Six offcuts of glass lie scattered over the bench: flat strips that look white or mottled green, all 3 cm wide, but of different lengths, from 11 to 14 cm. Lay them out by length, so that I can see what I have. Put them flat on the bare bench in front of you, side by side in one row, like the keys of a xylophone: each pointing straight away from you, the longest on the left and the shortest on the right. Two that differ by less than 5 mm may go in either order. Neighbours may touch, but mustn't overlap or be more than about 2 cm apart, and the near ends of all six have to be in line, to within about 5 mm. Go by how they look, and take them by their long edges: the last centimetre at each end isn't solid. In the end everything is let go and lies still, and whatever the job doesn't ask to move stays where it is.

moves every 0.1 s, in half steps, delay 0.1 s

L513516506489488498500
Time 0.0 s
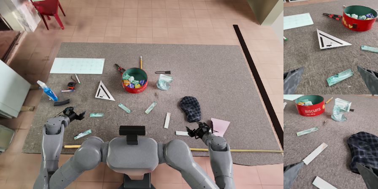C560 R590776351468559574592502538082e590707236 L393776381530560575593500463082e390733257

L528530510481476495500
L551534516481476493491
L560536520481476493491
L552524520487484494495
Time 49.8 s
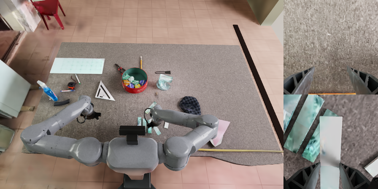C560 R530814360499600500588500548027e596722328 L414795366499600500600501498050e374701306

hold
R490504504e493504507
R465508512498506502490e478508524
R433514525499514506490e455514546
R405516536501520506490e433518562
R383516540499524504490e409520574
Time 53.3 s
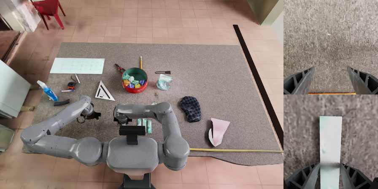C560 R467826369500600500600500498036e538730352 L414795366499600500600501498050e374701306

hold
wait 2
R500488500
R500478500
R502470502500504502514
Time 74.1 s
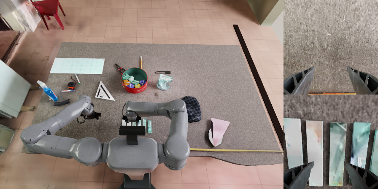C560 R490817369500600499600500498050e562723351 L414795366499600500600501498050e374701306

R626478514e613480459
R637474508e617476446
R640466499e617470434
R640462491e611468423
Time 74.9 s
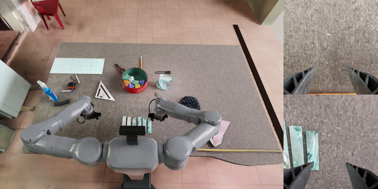C560 R535804367499600498600501499050e598714329 L414795366499600500600501498050e374701306

R563474479504502497500e539478441
R537484488e520486464
R515494493e508494485
R504498499
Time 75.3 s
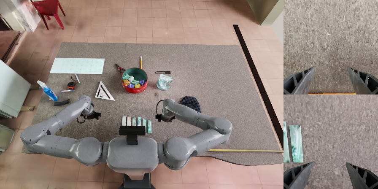C560 R546800363500600500600500498050e605710318 L414795366499600500600501498050e374701306

hold
hold
hold
hold
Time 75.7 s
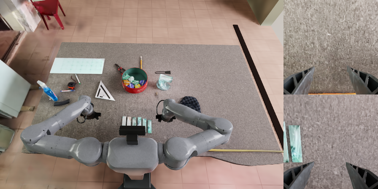C560 R546800363500600500600500498050e606710318 L414795366499600500600501498050e374701306

hold
hold
hold
hold
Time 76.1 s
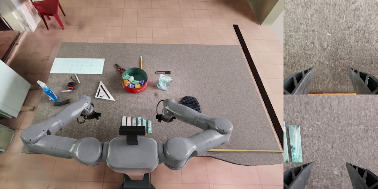C560 R546800363500600500600500498050e606710318 L414795366499600500600501498050e374701306

hold
hold
hold
hold
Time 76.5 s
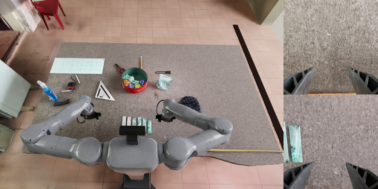C560 R546800363500600500600500498050e605710318 L414795366499600500600501498050e374701306

done
